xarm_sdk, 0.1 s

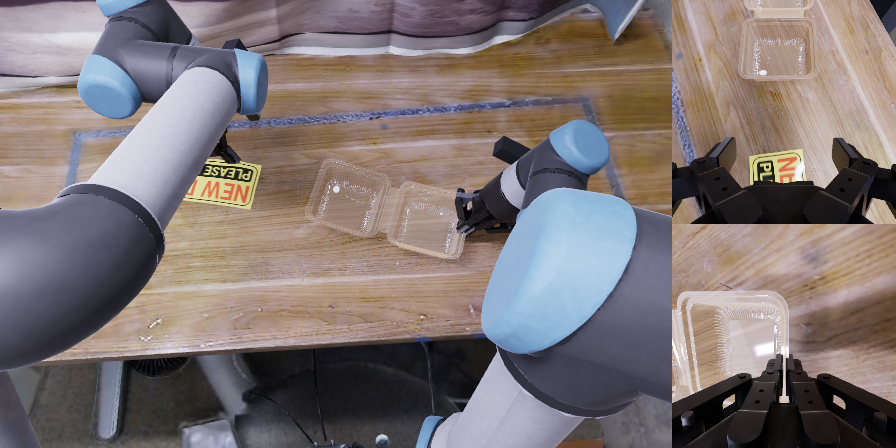R 471 -222 55, 13 34 -93, -33 -87 -36, 3. L 598 144 177, -16 -41 -90, -93 36 0, 85. Camera -18 32 965, 49 -3 -87, -7 -100 -1
right.set_servo_cartesian([471.0, -222.2, 55.4, -158.6, -0.1, -20.5])
right.set_gripper_position(28)
left.set_servo_cartesian([597.8, 144.2, 176.9, -180.0, -25.8, -111.0])
left.set_gripper_position(847)

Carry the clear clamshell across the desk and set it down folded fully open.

right.set_servo_cartesian([470.2, -221.4, 55.1, -158.8, 0.4, -20.5])
right.set_gripper_position(5)
left.set_servo_cartesian([597.8, 144.2, 177.0, -179.9, -25.8, -111.0])
left.set_gripper_position(846)
